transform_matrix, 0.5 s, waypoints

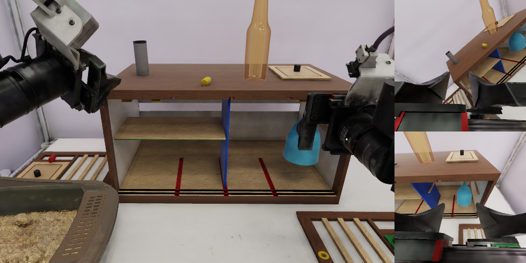R 336 -229 229, 100 1 3, 1 -100 -1, 86. L 311 177 342, 82 -52 23, -32 -75 -58, 54. Camera -145 6 425, 92 2 -40, 2 -100 0
right matrix: -0.034 0.015 0.999 0.336 -0.009 -1.000 0.014 -0.229 0.999 -0.009 0.034 0.229; gripper: 0.086
left matrix: -0.471 -0.315 0.824 0.311 -0.403 -0.754 -0.519 0.177 0.785 -0.576 0.228 0.342; gripper: 0.054

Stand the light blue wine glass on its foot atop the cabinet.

right matrix: -0.106 -0.054 0.993 0.390 0.009 -0.999 -0.053 -0.240 0.994 0.004 0.106 0.152
left matrix: -0.721 -0.231 0.654 0.294 -0.520 -0.444 -0.730 0.160 0.459 -0.866 0.200 0.345; gripper: 0.050
